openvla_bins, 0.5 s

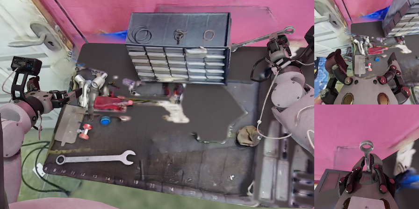R 352 -203 878, 4 -82 57, 67 45 59, 13. L -269 -50 824, 31 -47 82, 95 14 -28, 121. Camera 871, -18 -41 -89

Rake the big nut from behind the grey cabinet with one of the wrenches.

129 127 123 132 119 132 0 128 128 128 128 128 128 255
